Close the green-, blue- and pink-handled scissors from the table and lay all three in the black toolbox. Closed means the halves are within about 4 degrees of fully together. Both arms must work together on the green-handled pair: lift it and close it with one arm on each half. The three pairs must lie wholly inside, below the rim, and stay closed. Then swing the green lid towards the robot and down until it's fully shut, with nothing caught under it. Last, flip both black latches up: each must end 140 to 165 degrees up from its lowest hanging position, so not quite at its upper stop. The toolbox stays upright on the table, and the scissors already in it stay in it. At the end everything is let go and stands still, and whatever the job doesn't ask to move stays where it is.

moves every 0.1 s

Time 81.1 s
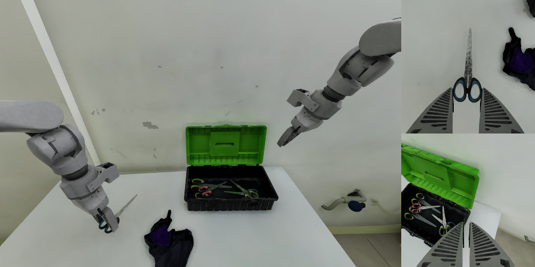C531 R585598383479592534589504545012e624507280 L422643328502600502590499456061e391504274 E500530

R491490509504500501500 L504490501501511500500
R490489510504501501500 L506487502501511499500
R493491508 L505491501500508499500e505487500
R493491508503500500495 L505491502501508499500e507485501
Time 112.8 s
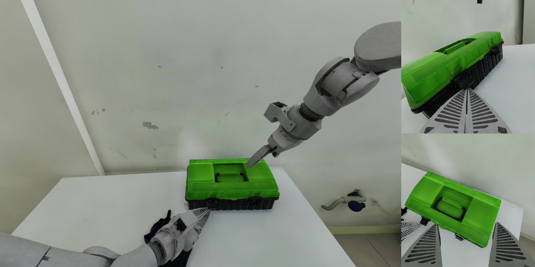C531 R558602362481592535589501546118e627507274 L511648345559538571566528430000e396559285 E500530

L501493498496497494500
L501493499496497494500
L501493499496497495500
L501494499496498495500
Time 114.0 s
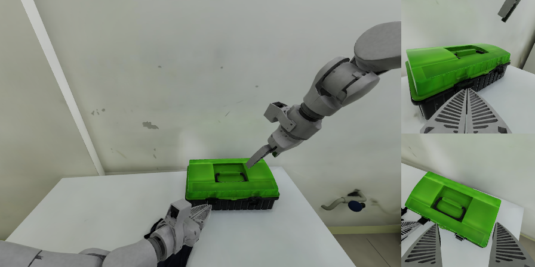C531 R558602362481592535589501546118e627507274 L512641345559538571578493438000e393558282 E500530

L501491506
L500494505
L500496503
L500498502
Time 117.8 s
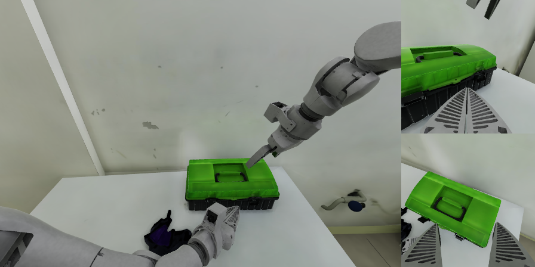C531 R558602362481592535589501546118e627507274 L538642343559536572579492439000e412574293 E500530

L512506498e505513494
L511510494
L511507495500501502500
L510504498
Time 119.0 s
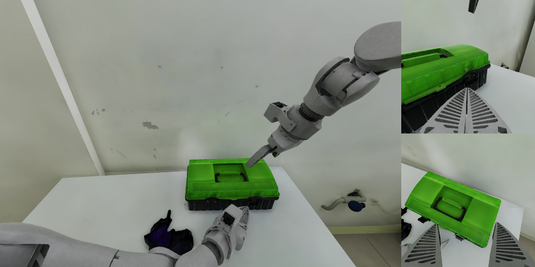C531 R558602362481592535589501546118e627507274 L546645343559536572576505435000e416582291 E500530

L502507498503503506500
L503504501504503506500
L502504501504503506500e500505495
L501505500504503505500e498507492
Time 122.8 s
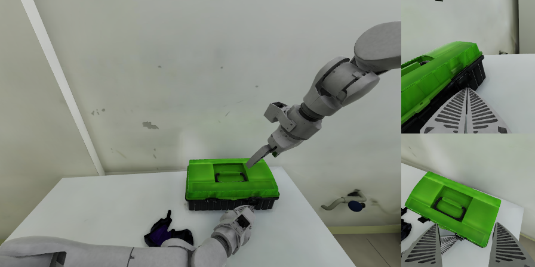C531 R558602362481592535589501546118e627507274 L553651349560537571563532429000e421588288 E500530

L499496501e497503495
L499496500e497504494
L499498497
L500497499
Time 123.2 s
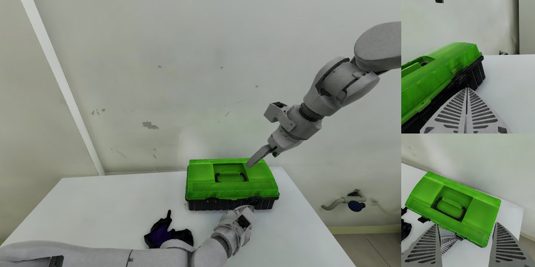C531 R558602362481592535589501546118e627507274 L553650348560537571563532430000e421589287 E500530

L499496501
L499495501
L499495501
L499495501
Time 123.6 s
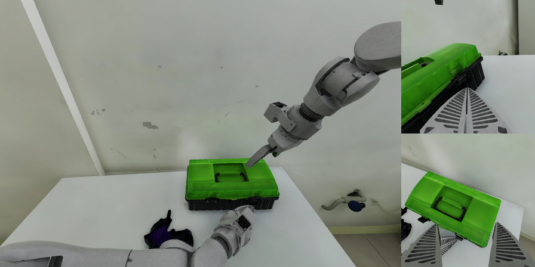C531 R558602362481592535589501546118e627507274 L553649348560537571563532429000e421589287 E500530

L499495501e498504494
L500494501e498504494
L500493500
L500493501498499497500
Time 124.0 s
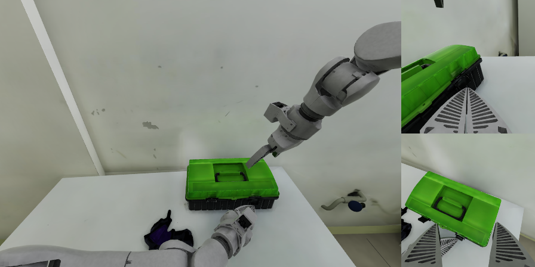C531 R558602362481592535589501546118e627507274 L553648347560538571563531429000e420590285 E500530

L499495502496497495500
L499496502496496495500
L500495502496497494500
L501494502496497494500
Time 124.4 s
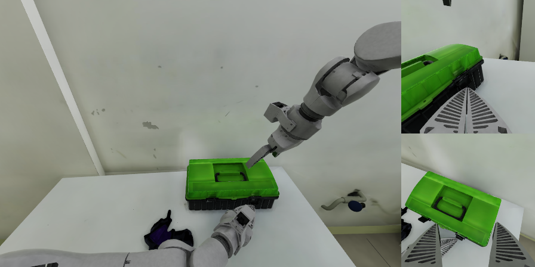C531 R558602362481592535589501546118e627507274 L553648347560538570568523430000e419591284 E500530

L500493502496497494500e498506491
L500493502496496494500e498507490
L501494499496496494500
L502494498494496492500
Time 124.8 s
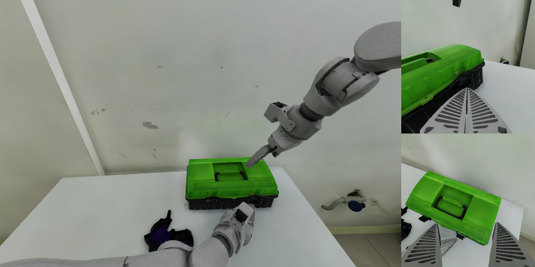C531 R558602362481592535589501546118e627507274 L553646347559538571572514432000e419593280 E500530

L503491500492495490500
L502491501492494489500
L502491501492494489500
L501492501494496492500
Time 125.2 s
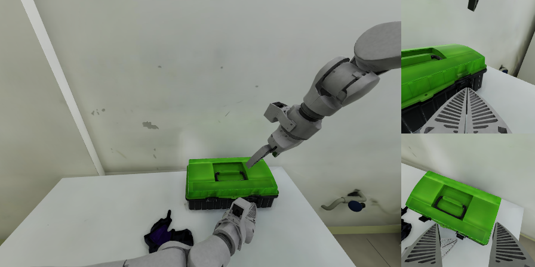C531 R558602362481592535589501546118e627507274 L554644347560538571577496437000e419595278 E500530

L501492502497497495500
L500493503498498497500
L500494504
L500495505e500503495
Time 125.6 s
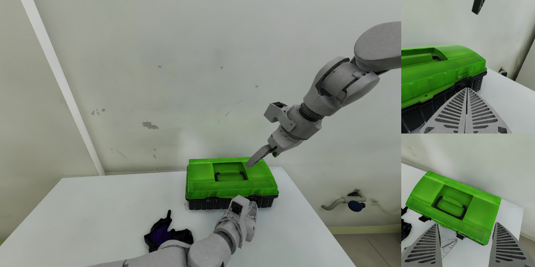C531 R558602362481592535589501546118e627507274 L554642348559538571578492438000e419596277 E500530

L500496504e500504494
hold
hold
L500497502
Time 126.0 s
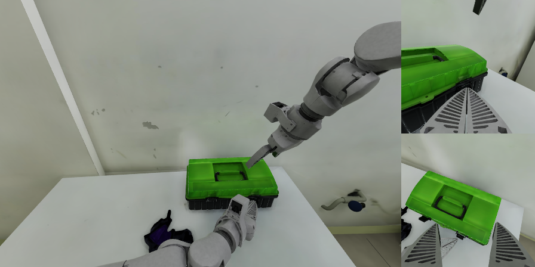C531 R558602362481592535589501546118e627507274 L554642348559538571579492439000e419596276 E500530

L500497502
L500498501
hold
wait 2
L498503496502501502500
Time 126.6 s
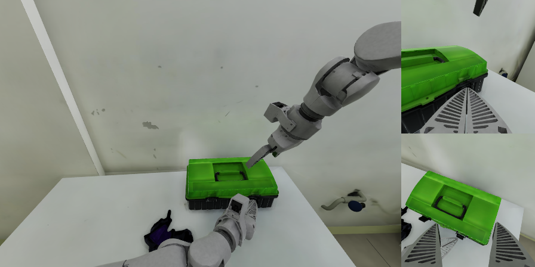C531 R558602362481592535589501546118e627507274 L554641348559537571579493439000e419596276 E500530

L496506491504503505500
L495509488504503505500
L494509495506504508500
L493511499508505511500
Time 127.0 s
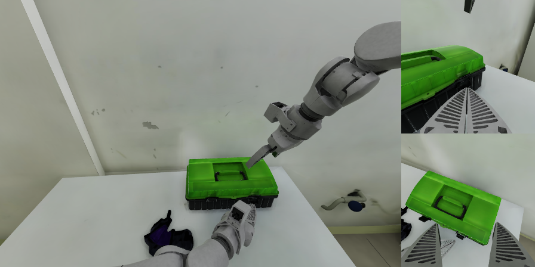C531 R558602362481592535589501546118e627507274 L552644345559537571575505435000e417595276 E500530

L492511503510506513500
L492511504510506513500
L493511505510505512500
L494511506509505512500
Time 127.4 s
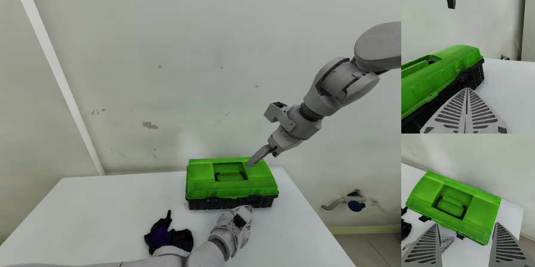C531 R558602362481592535589501546118e627507274 L550647346559537572567527431000e417593279 E500530

L498509507505503507500
L502505509
L504505506
L505503506
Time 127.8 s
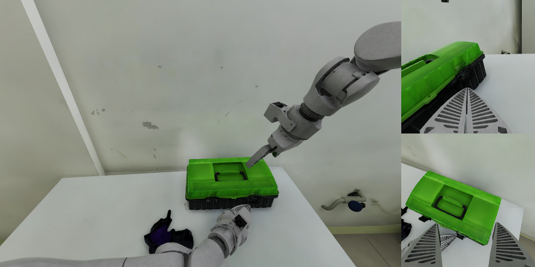C531 R558602362481592535589501546118e627507274 L550650349559537572565532431000e419593281 E500530

L504502506
L504501506
L503500504
L503500504
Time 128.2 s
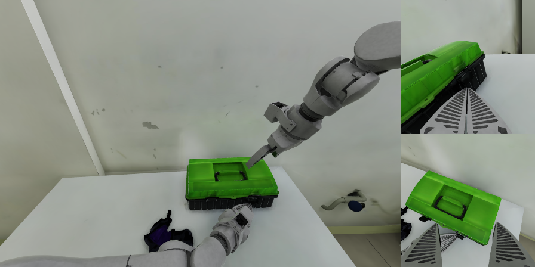C531 R558602362481592535589501546118e627507274 L552651351559537572565532431000e420593282 E500530

L503501505
L502501505
L502500504
L502500503
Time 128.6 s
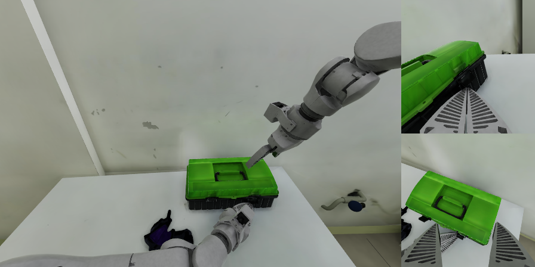C531 R558602362481592535589501546118e627507274 L553651352559537572565532431000e421593283 E500530

L501499502
L500498501
L500497500
L500498499
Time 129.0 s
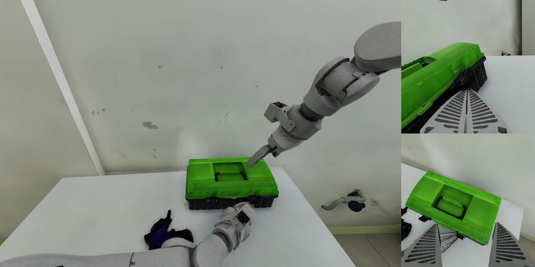C531 R558602362481592535589501546118e627507274 L554650352559537572565532431000e421593283 E500530

L499499499
L498499499
L498498498
L498498498
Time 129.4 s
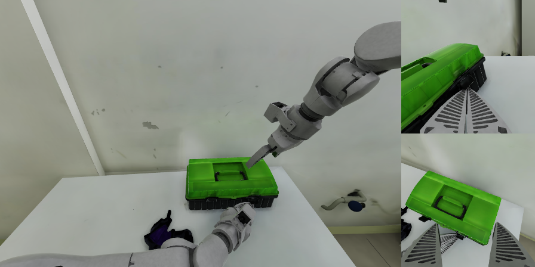C531 R558602362481592535589501546118e627507274 L553649351559537572565532431000e421593283 E500530

L499498498
L499498498
hold
hold
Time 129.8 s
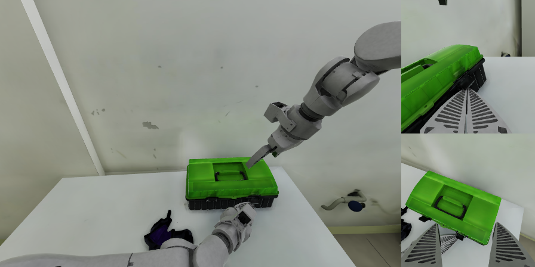C531 R558602362481592535589501546118e627507274 L553648351559537572565532431000e421593283 E500530

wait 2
L499499499
L499498498
L500497498
L500497499
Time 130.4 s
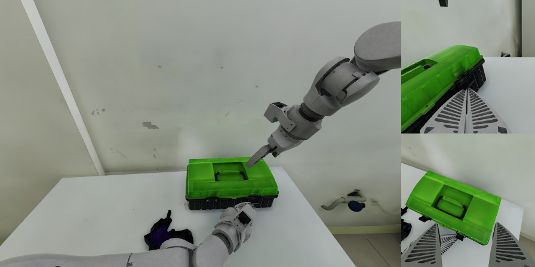C531 R558602362481592535589501546118e627507274 L553647350559537572565532431000e420593282 E500530

L500498500498499498500
L500498500496497496500
L500498500496497495500
L502498498496498495500
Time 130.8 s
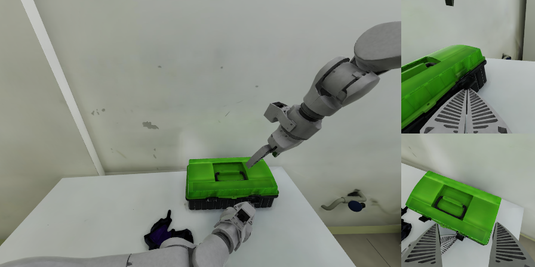C531 R558602362481592535589501546118e627507274 L553647350558538572568526432000e420594281 E500530

L502498499496498494500
L502497498496497494500
L501496498496497494500
L502496498495497495500
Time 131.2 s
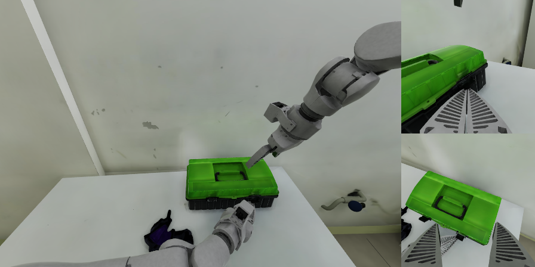C531 R558602362481592535589501546118e627507274 L553646350558538572573516433000e420595279 E500530

L502495498494496492500
L503493499493495490500
L503493498492495489500
L503492498492495489500
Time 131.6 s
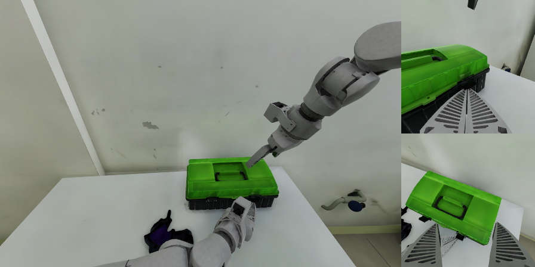C531 R558602362481592535589501546118e627507274 L553644349558538572578500437000e420597276 E500530

L503492500494496492500
L503492501497498495500
L502493502e501504494
L501495502e501504495
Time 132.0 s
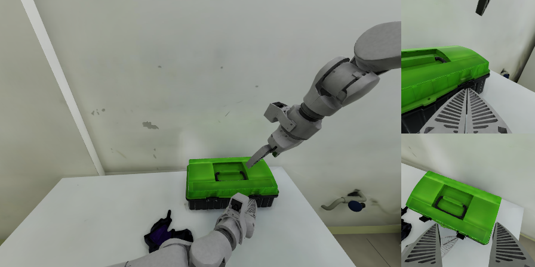C531 R558602362481592535589501546118e627507274 L554642350558537572580492440000e420598274 E500530

L501498501
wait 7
L500501499
L500502498
L499504492
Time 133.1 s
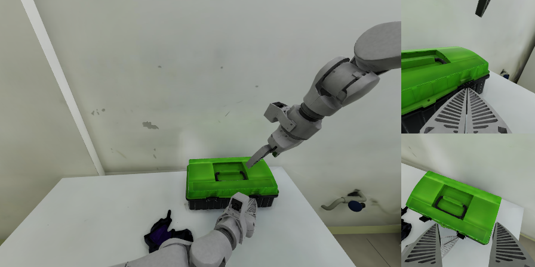C531 R558602362481592535589501546118e627507274 L554641350559537572579492440000e420598274 E500530

L498505487
L499504489
L497498492
L494493491
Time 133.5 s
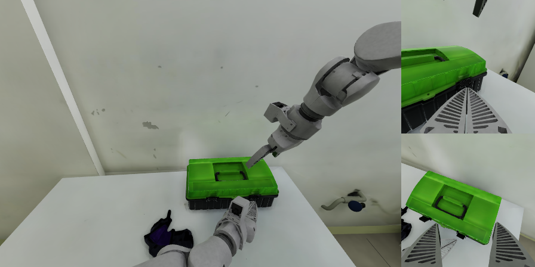C531 R558602362481592535589501546118e627507274 L553641346559537572579492440000e419599272 E500530

L492493489
L491495488
L492495488e492501488
L492494488e492501487
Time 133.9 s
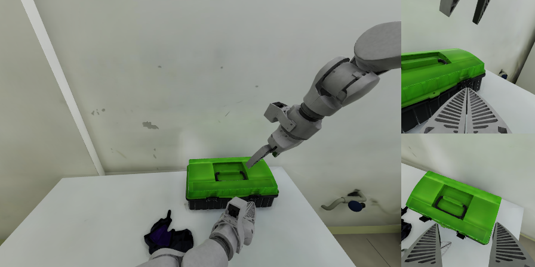C531 R558602362481592535589501546118e627507274 L551638343559536572579492440000e416598270 E500530

L494497489
L495494494499500501540
L496489497500500501540
L498486497500500500540
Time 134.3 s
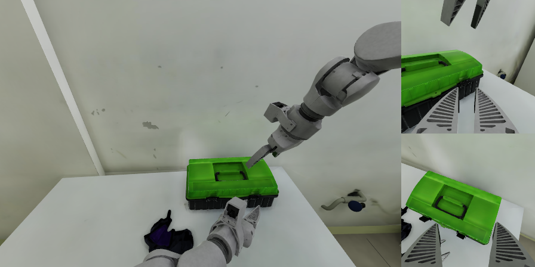C531 R558602362481592535589501546118e627507274 L549634340559537572579492439039e414597268 E500530

L497486497500500500526e498502494
L497486497500500500516e499502493
L499489493499500500506
L499491496
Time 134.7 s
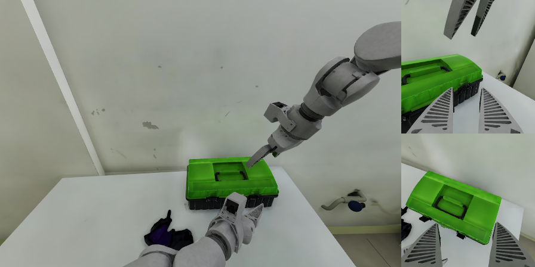C531 R558602362481592535589501546118e627507274 L548628339558537572579492440058e413598267 E500530

L500496498
hold
hold
hold
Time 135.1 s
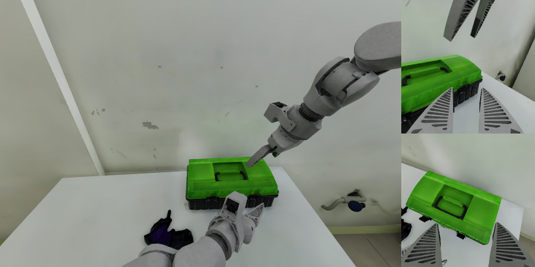C531 R558602362481592535589501546118e627507274 L548627339558537572579492440058e413597267 E500530

hold
hold
hold
hold
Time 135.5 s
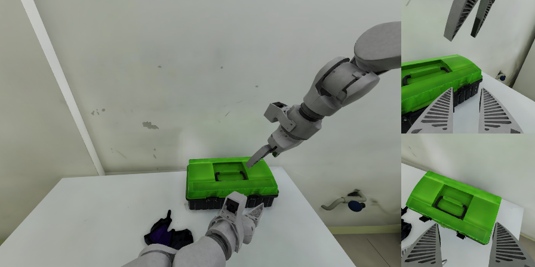C531 R558602362481592535589501546118e627507274 L548627339558537572580492440058e413597267 E500530

hold
hold
hold
hold
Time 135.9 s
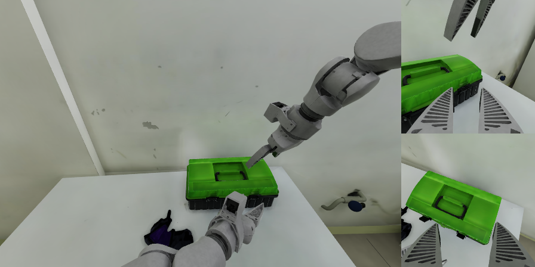C531 R558602362481592535589501546118e627507274 L548627339558537572580492440058e413597267 E500530

done
